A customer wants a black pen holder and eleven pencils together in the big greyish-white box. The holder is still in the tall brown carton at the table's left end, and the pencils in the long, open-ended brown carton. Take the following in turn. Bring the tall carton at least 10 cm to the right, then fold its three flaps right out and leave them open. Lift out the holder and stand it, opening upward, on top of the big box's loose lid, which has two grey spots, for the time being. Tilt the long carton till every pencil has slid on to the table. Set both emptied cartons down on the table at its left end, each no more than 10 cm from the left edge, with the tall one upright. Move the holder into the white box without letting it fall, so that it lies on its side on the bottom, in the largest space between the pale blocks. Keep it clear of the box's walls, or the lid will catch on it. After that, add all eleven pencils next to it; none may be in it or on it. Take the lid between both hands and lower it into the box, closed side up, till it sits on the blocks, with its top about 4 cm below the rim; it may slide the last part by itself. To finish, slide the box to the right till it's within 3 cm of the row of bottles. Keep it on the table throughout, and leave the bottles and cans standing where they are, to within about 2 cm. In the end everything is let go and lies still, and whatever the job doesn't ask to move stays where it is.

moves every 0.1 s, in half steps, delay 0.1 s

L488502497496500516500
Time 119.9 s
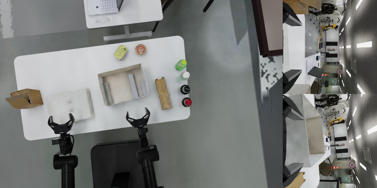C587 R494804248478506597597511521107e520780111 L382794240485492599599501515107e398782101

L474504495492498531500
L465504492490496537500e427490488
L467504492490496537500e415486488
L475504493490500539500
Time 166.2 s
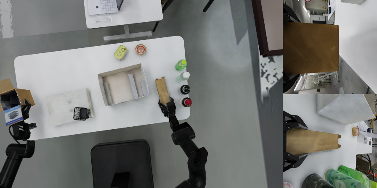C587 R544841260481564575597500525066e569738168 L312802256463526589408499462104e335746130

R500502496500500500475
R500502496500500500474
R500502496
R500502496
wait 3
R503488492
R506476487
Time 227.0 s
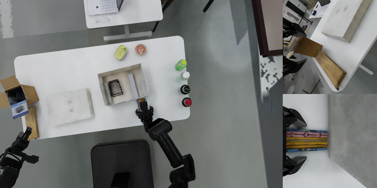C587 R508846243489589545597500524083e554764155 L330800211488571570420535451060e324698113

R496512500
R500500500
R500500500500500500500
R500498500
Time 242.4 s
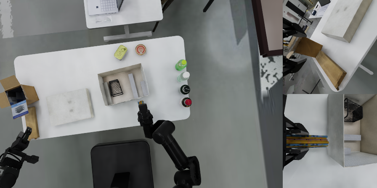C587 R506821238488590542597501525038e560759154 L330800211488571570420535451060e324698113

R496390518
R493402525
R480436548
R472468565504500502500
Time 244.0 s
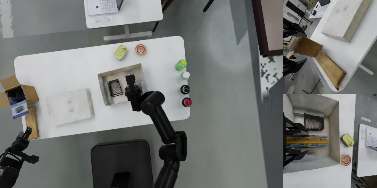C587 R487800277485589542597505525038e537744191 L330800211488571570420535451060e324698113

R462500550
R471522529499500506500
R474550517499500512500
R483548504497500508500
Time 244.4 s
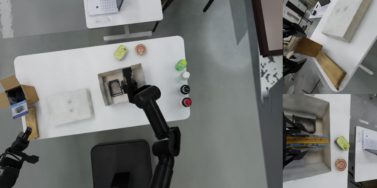C587 R480803286480589542596510525038e529740196 L330800211488571570420535451060e324698113

R488552497497500506500
R484564498497498510500
R489564493495498507500
R489560493497500506500
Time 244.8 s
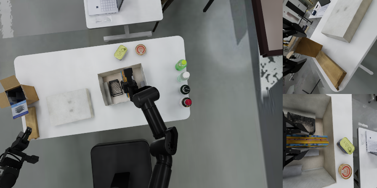C587 R478815286474588540595516525038e525742196 L330800211488571570420535451060e324698113

R486566496499500506500
R491556491
R491544493498500502500
R488544499500500504500
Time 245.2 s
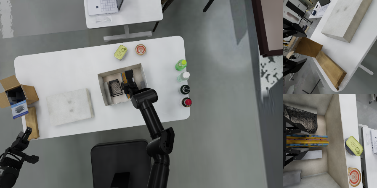C587 R477826286472587540595519525038e521744195 L330800211488571570420535451060e324698113

R490540497
R488528497
R492512499
R492500501
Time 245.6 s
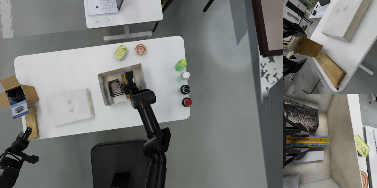C587 R477833285471587539595521524038e517745196 L330800211488571570420535451060e324698113

R494496503500498500514
R494496503
R494496503500500500496
R496498502500500500495
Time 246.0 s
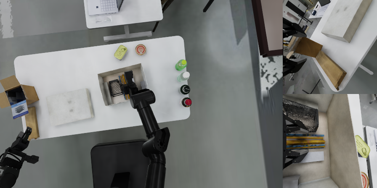C587 R476834285471588539595521525048e516745196 L330800211488571570420535451060e324698113

R498498500500500500495
hold
hold
hold
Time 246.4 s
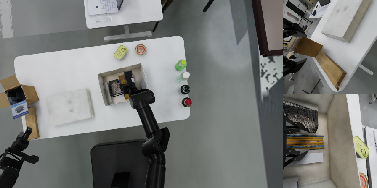C587 R475833285471587539595521525043e516745196 L330800211488571570420535451060e324698113

hold
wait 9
R504470502
R510438503502500496500
R515420510505500494500
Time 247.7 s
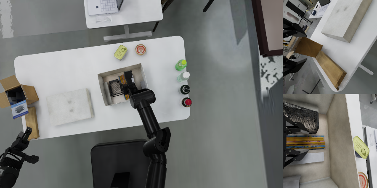C587 R476829285472588538595520525043e518744196 L330800211488571570420535451060e324698113

R515422506
R516418502505500491500
R518410500508500483500
R515410494508498479500
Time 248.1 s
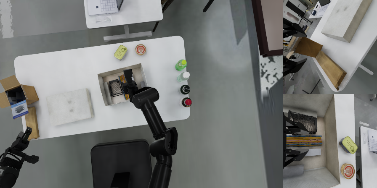C587 R479813285478589540596513525043e526742195 L330800211488571570420535451060e324698113

R517412488507498477500
R507444495505498489500
R500476504
hold
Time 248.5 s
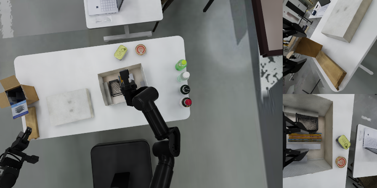C587 R482800283488589543597500526043e530741195 L330800211488571570420535451060e324698113

hold
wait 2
R481498488507488493500
R463496472512476483500
R454498461514470481492
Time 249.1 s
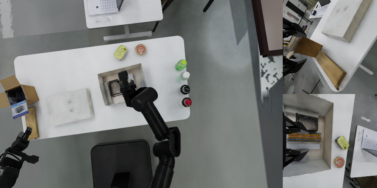C587 R480799282489588546595496531043e530742195 L330800211488571570420535451060e324698113

R456498463514468481492
R460498463514468481491
R456496463514470481495
R456496461514470481493
